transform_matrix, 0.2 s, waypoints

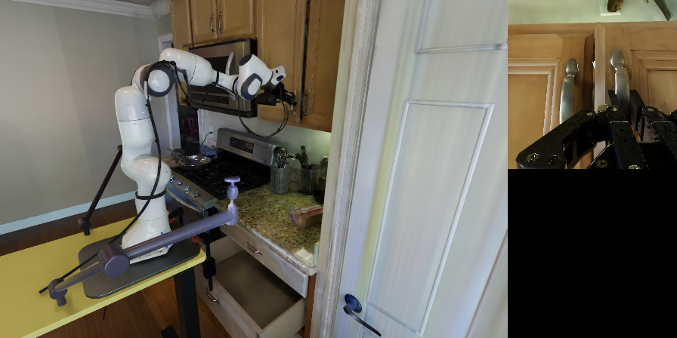R 727 -60 600, 82 -4 -57, 4 100 -1, 15. Camera -232 -983 725, 57 74 -34, 79 -61 0
matrix: -0.566 0.044 0.823 0.727 0.014 0.999 -0.043 -0.060 -0.824 -0.013 -0.566 0.600; gripper: 0.015

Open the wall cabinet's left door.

matrix: -0.521 0.172 0.836 0.638 0.087 0.985 -0.149 -0.035 -0.849 -0.005 -0.528 0.597; gripper: 0.000
